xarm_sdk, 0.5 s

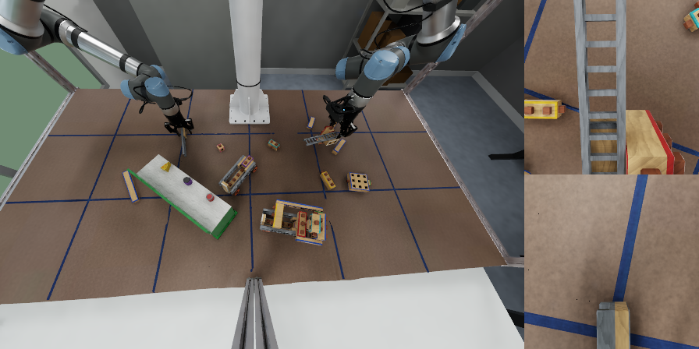R 219 -381 33, 0 0 -100, -21 98 0, 66. L 386 396 230, 0 0 -100, -94 -34 0, 63. Camera 857 1 809, -41 7 -91, 6 100 5
right.set_servo_cartesian([219.5, -381.4, 33.2, 179.9, 0.1, -168.0])
right.set_gripper_position(639)
left.set_servo_cartesian([385.8, 396.0, 229.8, 179.9, 0.1, -70.0])
left.set_gripper_position(605)

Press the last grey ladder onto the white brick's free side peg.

right.set_servo_cartesian([217.6, -373.6, 25.9, 179.8, 0.2, -167.9])
right.set_gripper_position(636)
left.set_servo_cartesian([386.1, 396.1, 229.8, 180.0, 0.1, -70.0])
left.set_gripper_position(222)
